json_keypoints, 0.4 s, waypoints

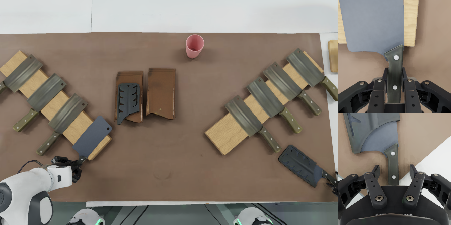R 233 -727 17, 11 12 -99, 73 -68 0, 64. L 309 399 34, 8 -6 -99, -66 -75 0, 24. Camera 436 -8 860, 12 0 -99, -1 -100 0
{"right": {"points": [220.2, -740.8, 135.6, 202.8, -698.1, 17.1, 264.1, -755.4, 17.2]}, "left": {"points": [299.5, 406.3, 153.7, 294.8, 382.3, 34.3, 323.4, 415.1, 34.5]}}

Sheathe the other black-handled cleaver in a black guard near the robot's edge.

{"right": {"points": [221.3, -743.3, 140.0, 202.2, -702.3, 21.2, 262.8, -759.7, 21.0]}, "left": {"points": [300.0, 406.2, 154.0, 302.9, 391.0, 34.5, 316.2, 406.3, 34.6]}}
